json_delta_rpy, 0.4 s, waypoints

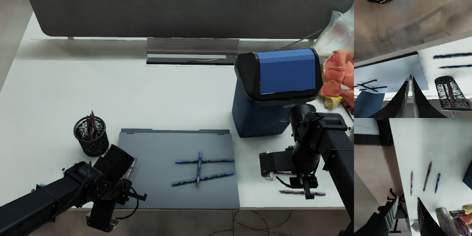R 345 -324 114, -1 -17 -99, 100 -1 0, 38. L 302 142 60, 31 -9 -95, 26 97 -1, 6. Camera -4 -2 856, 57 0 -82, 5 -100 3

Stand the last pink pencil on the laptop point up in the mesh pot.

{"right": {"position": {"x": 0.0, "y": 0.0, "z": 0.1}, "rotation": {"roll": 0.0, "pitch": -0.1, "yaw": 0.0}, "grip": 0.44}, "left": {"position": {"x": 26.5, "y": 22.2, "z": 65.6}, "rotation": {"roll": -16.0, "pitch": 1.7, "yaw": 33.2}, "grip": 0.00}}
